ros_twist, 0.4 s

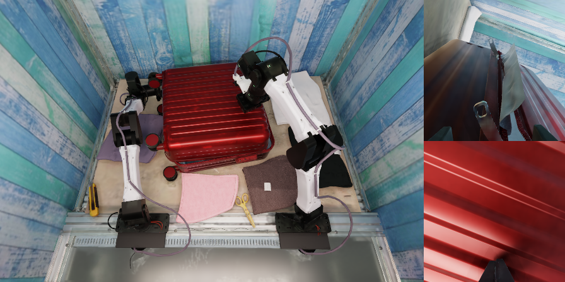R 374 -96 242, 22 12 -97, 49 -87 0, 0. L 619 228 107, 28 -96 -3, 35 7 94, 46. Camera -170 18 947, 50 2 -87, 0 -100 -2

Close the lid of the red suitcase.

right_twist: {linear: {x: 0.004, y: 0.000, z: 0.002}, angular: {x: 0.01, y: -0.01, z: 0.00}}
right_gripper: {position: 0.000}
left_twist: {linear: {x: 0.006, y: -0.025, z: 0.002}, angular: {x: 0.00, y: -0.01, z: -0.02}}
left_gripper: {position: 0.047}
